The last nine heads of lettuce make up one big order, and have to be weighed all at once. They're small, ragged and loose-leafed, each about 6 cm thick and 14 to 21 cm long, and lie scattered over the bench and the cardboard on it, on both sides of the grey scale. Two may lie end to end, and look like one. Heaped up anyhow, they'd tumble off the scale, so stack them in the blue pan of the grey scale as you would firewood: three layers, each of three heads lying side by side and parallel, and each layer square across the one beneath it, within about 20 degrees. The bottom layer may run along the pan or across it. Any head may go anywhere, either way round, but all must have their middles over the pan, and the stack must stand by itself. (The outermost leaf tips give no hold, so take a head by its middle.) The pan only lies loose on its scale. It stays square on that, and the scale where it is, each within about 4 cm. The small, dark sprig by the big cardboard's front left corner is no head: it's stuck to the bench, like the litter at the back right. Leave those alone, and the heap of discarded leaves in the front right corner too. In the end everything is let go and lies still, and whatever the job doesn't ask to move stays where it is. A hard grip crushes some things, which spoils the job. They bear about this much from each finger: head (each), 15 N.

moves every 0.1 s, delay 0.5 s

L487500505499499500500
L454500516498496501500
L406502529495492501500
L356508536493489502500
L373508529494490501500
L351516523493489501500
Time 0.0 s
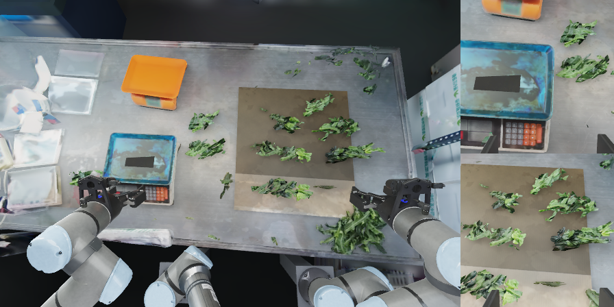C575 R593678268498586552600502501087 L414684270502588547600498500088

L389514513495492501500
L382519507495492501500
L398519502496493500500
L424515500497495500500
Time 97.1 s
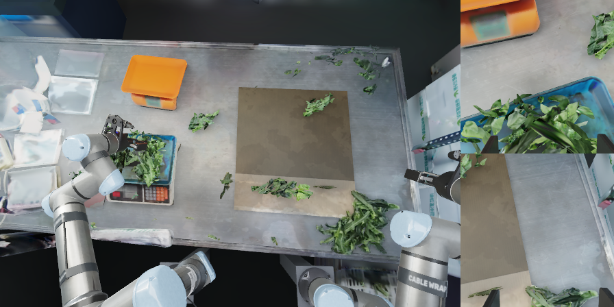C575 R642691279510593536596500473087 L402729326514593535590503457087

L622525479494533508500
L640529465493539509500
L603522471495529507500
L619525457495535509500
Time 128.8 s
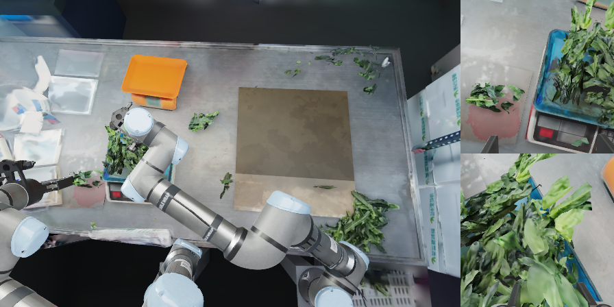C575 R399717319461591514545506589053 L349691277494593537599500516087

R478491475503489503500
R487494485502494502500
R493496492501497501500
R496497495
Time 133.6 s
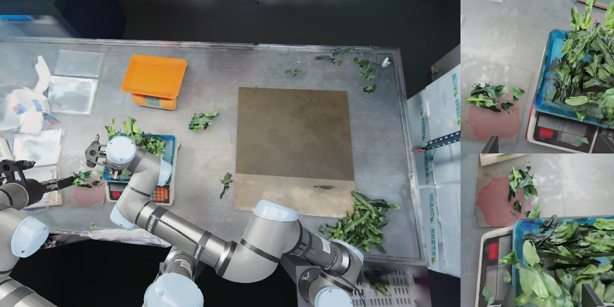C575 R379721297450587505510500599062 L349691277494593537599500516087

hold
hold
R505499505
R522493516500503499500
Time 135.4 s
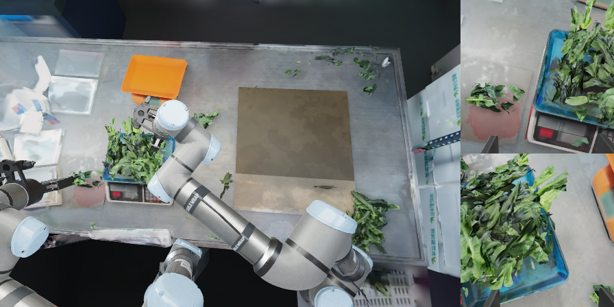C575 R429704323457589516537501593087 L349691277494593537599500516087

R643494493498521498500
R610496492499517498500
R636499481498521498500
R604500482499516498500
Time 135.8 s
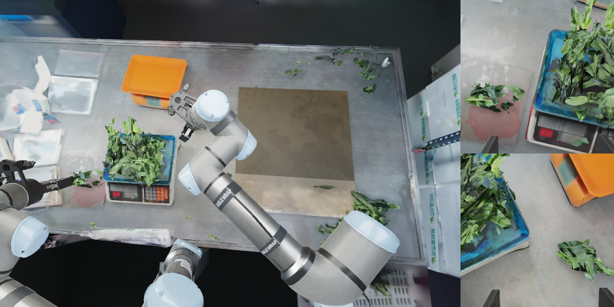C575 R462699330462590522552501585087 L349691277494593537599500516087

R625504471498519498500
R636509460498522498500
R610509465499518498500
R613512458499519498500
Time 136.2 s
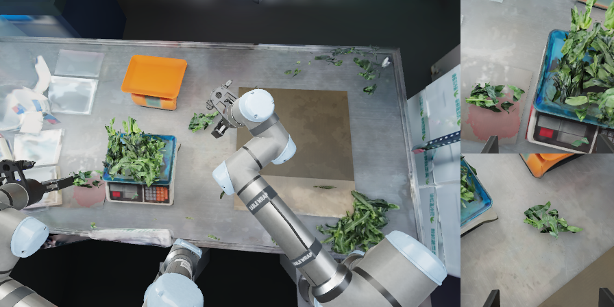C575 R492698331468591526565501576087 L349691277494593537599500516087

R604515455499518498500
R594515456498516498500
R574514462499513499500
R550510473499509499500
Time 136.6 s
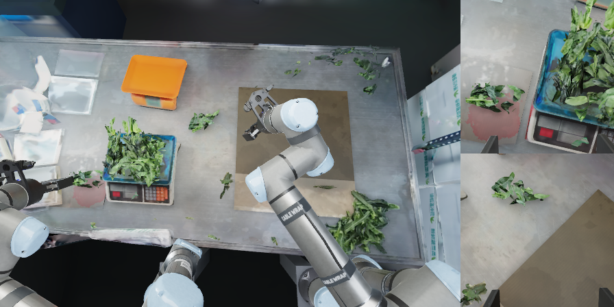C575 R523698325474592530577501564087 L349691277494593537599500516087

R529506484499505500500
R515504491
R508502496
R504501498
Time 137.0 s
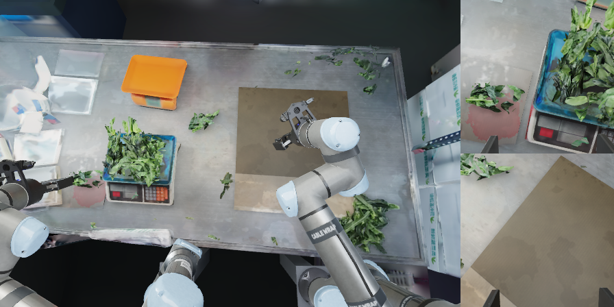C575 R547702316480593532585500553087 L349691277494593537599500516087

R502501499
hold
hold
hold
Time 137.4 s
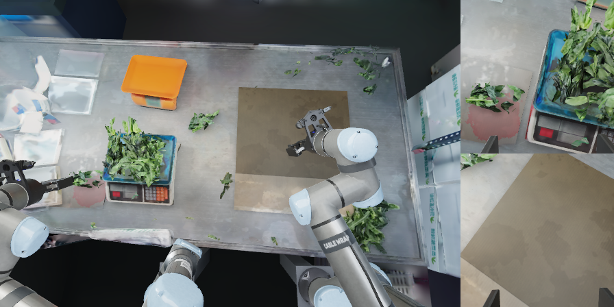C575 R554703312481593532587500549087 L349691277494593537599500516087

L501500501
L504502505500498499500
L508504511500495497500
L514507518499492495500
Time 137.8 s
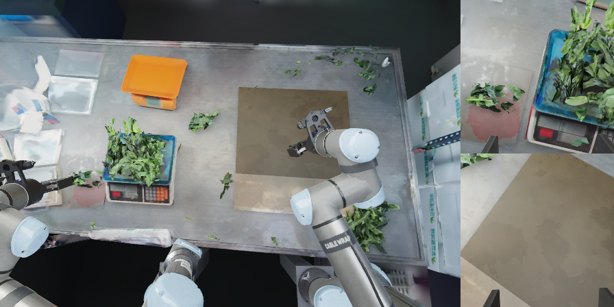C575 R554703312481593532587501549087 L349691277494593537599500516087

L520511525498489492500
L527514532497486490500
L533516538496484489500
L539519543496481488500
L545522547495479488500
L551524549494477488500
L557525550493476488500
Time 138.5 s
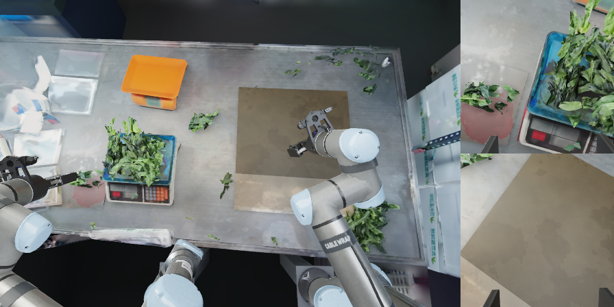C575 R554703312481593532587501549087 L353693282496593536597495523087

L562527550493475488500
L566527549492475488500
L568528547492475489500
L569528544492475490500
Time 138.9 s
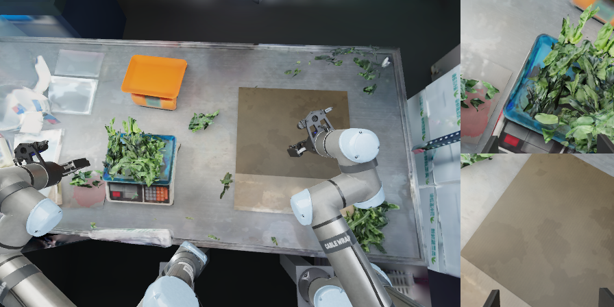C575 R554703312481593532587501549087 L362698292500595532591486539087

L569528541492476492500
L567526537492477493500
L564525532493479494500
L558522527493481495500
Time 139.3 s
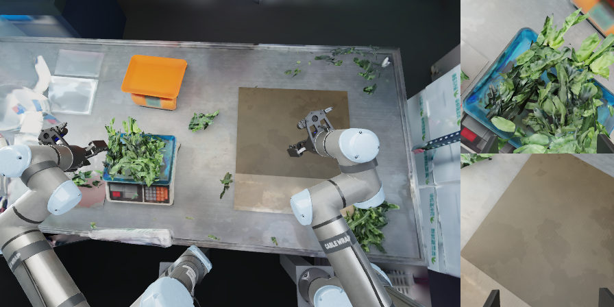C575 R554703312481593532587500549087 L374703303504596528581481556087

L551519522494484496500
L542516517496487497500
L531512512497491498500
L520508508498494499500
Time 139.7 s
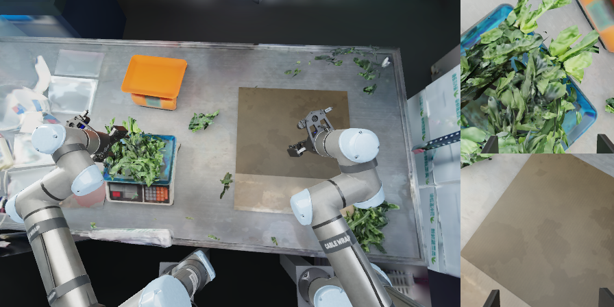C575 R554703312481593532587501549087 L392710315507597522564479574087

L512504505499497500500
L506502503
L503501502
hold
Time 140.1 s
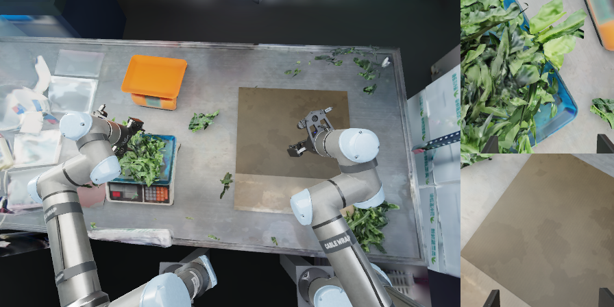C575 R554703312481593532587501549087 L403715320507598518554481582087

hold
L502501503500499500500
L505503507499497499500
L510506515498493499500
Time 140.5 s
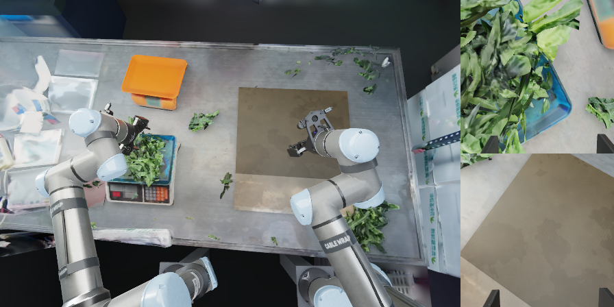C575 R554703312481593532587501549087 L406716321507598518551481584087

L516510524497489498500
L524515534495485498500
L533521542494481498500
L542527550493478498500
L550533555492475498500
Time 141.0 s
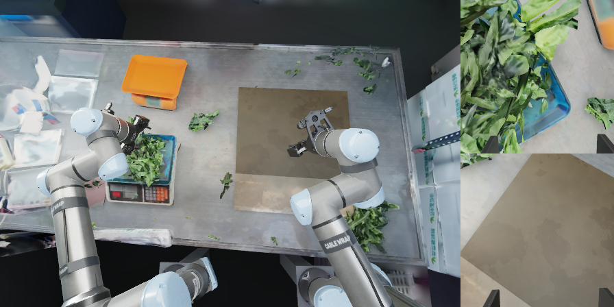C575 R554703312481593532587501549087 L407716323507598517550482585087

L559539558492473498500
L566544558491471499500
L573549557491470500500
L577553554492470500500
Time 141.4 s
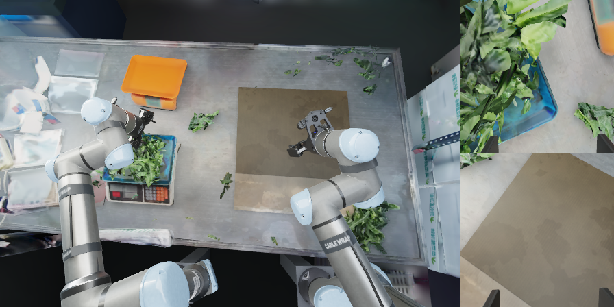C575 R554703312481593532587501549087 L412719330507599515540484590087

L580555550492470501500
L580556544493471502500
L578555537494473502500
L573552530495476503500
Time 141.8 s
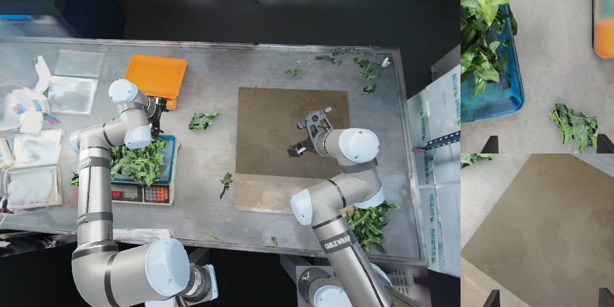C575 R554703312481593532587501549087 L426729346505599509516490598087

L565547524496479503500
L554540518497483503500
L539530512497487502500
L525520507498492501500
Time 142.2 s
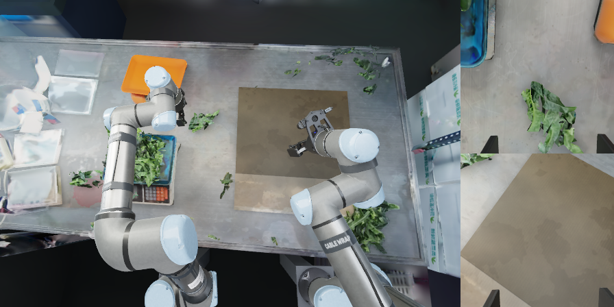C575 R554703312481593532587501549087 L442741358504600504494496600087

L514512503499495500500
L507506501
L503503500
hold
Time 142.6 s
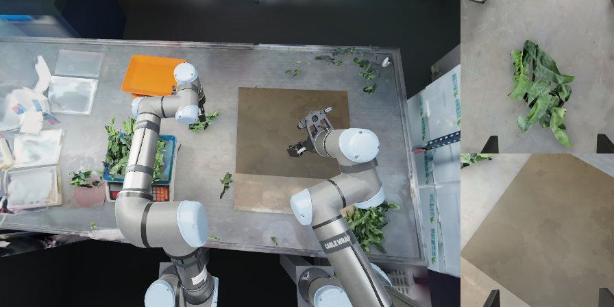C575 R554703312481593532587501549087 L460753366500600501475499597087

hold
hold
hold
L496516500
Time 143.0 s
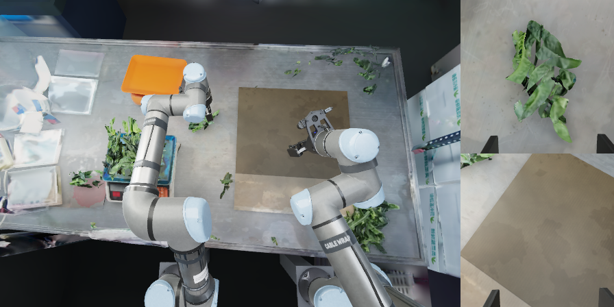C575 R554703312481593532587501549087 L463756366500600500471500596087

L489551499499501500500
L482584496
L479591494
L483573495
L488548495
L493527497
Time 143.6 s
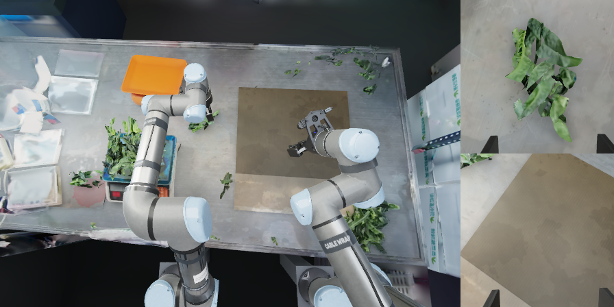C575 R554703312481593532587501549087 L463757367500600500470500596087

L496513499
L497506499
L498503500
hold
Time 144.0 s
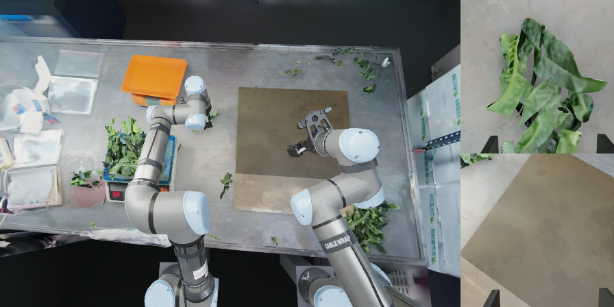C575 R554703312481593532587501549087 L459778365501600499471501596087

hold
hold
hold
hold
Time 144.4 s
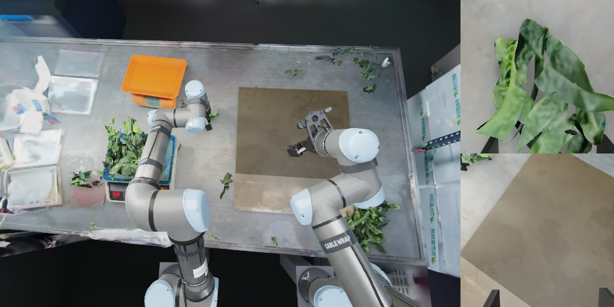C575 R554703312481593532587501549087 L458781365501600499471501596087

L500500500501501501466
L500501500500501501466
L501502500500501500466
L501502500
L502503500500500500482
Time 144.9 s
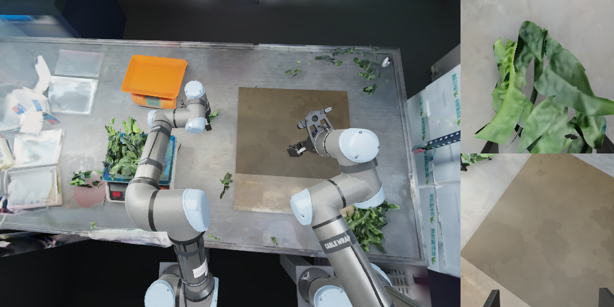C575 R554703312481593532587501549087 L458781365500600499471501596087

L502503500
L502503500
L502502500
L502502499
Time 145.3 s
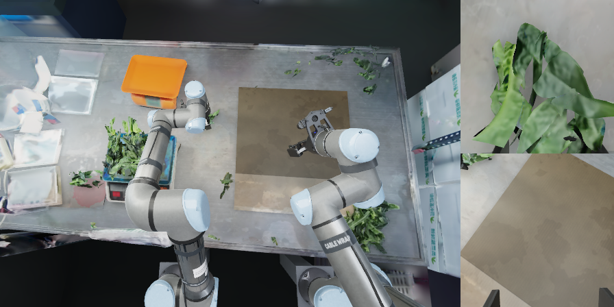C575 R554703312481593532587501549087 L457781365500600500472500596056

L502501499
hold
hold
hold
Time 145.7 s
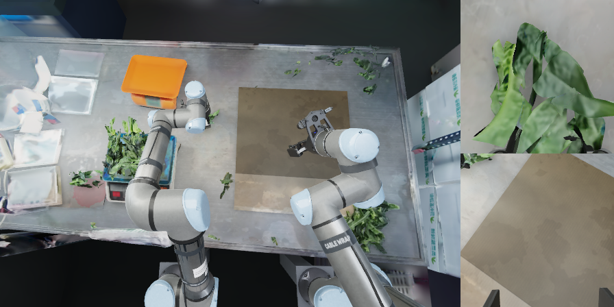C575 R554703312481593532587501549087 L458782365500600500472500596053

L500488502
L500459505
L499421506
L499384505
L499398503
L499393498
L499411496
L499434496
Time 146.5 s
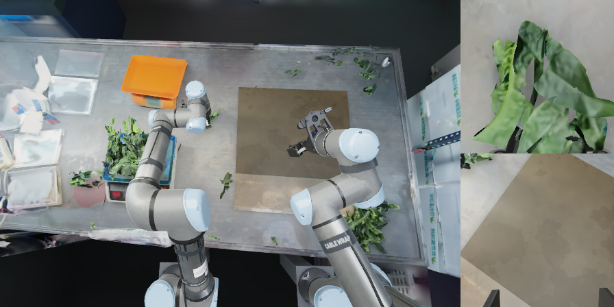C575 R554703312481593532587501549087 L458778365500600499472501596053

L499456497
L499474498
L499485499
L499490500
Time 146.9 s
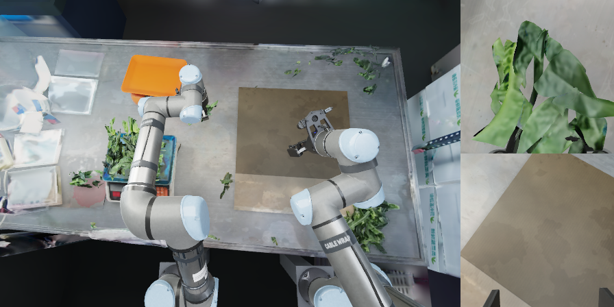C575 R554703312481593532587501549087 L458753366500600499472501596053

L499493500
L499495501
L499497501
L499498501
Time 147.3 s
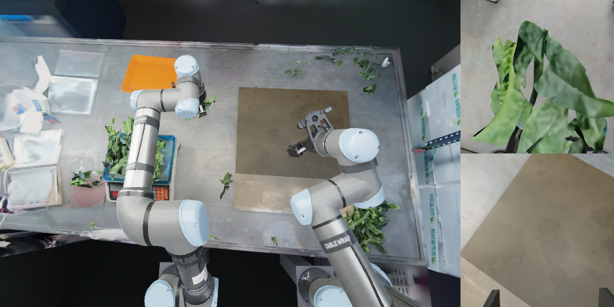C575 R554703312481593532587501549087 L458744365500600499472501596053

hold
hold
hold
hold
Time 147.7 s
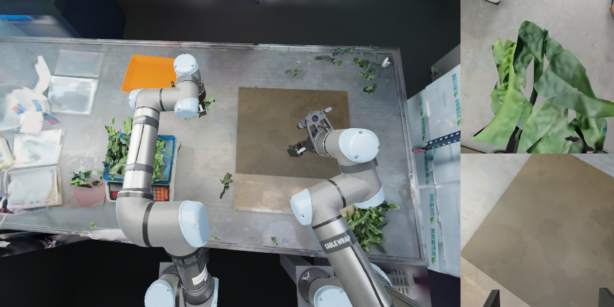C575 R554703312481593532587501549087 L458742365500600499472501596053

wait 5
L494499499
L477493496500503500500
L452484491500506500500
L423472484500510500500
L397461475500513500500
L377455463500516500500
L400463468500513500500
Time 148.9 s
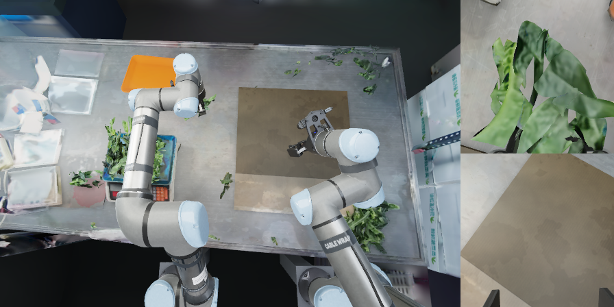C575 R554703312481593532587501549087 L457742365500600499472500596053

L394461459500515500500
L392460450500516500500
L414468458500512500500
L410467449500513500500
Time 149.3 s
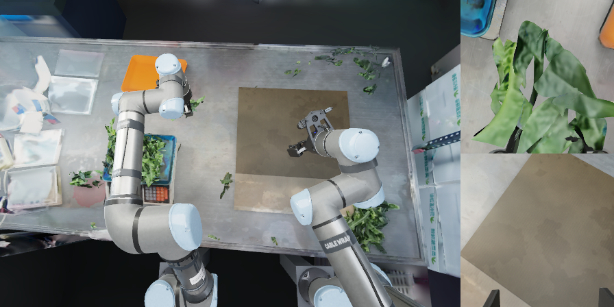C575 R554703312481593532587501549087 L438735360500600499480500598053

L413468445500514500500
L415469441500514500500
L425472443500513500500
L443479453500510500500
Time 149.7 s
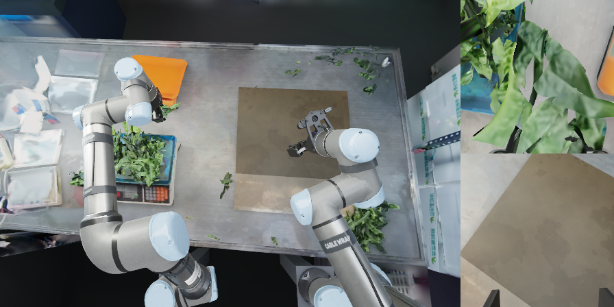C575 R554703312481593532587501549087 L415727351500600499491501600053

L463486468500507500500
L479491480500504500500
L489495490
L495497495
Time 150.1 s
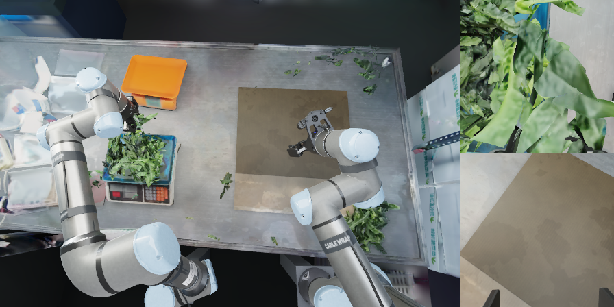C575 R554703312481593532587501549087 L392719336500600500504501600053

L498498497
L499499498
hold
hold
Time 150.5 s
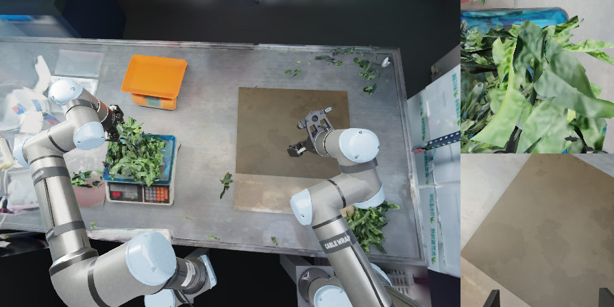C575 R554703312481593532587501549087 L384716328500600499509501600053

hold
hold
L500515501
L500543501
